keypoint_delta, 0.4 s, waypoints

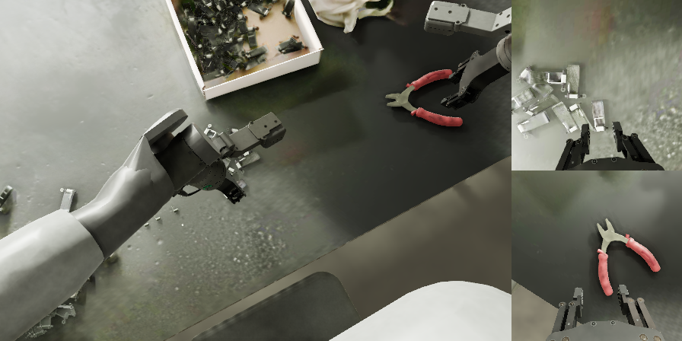R 342 747 405, -23 97 10, 38 -1 92, 44. L -42 837 262, 21 96 16, 60 0 -80, 29. Camera 885, 0 95 33, 100 0 0

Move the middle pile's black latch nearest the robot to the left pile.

R500500500498500496501500504 L513514512504499494499500502
